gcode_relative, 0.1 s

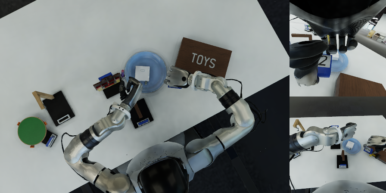R 266 -189 117, 2 1 -100, -62 -78 -2, 53, tips -12 -52 139, -9 -121 136, 5 -76 88, 19 -80 86, 30 -85 75. L 330 -17 219, 87 10 -48, 5 -99 -11, 21, tips -1 79 134, -4 113 133, 7 79 84, 22 81 85, 36 82 77. Camera 183 -22 1339, 6 -3 -100, -40 -92 0

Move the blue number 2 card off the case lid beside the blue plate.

T1 G91 G1 X-6.9 Y5.5 Z-9.5 A0.1 B0.1 C3.8 S9.6
T2 G91 G1 X0.0 Y0.0 Z0.0 A0.0 B0.0 C0.0 S24.4
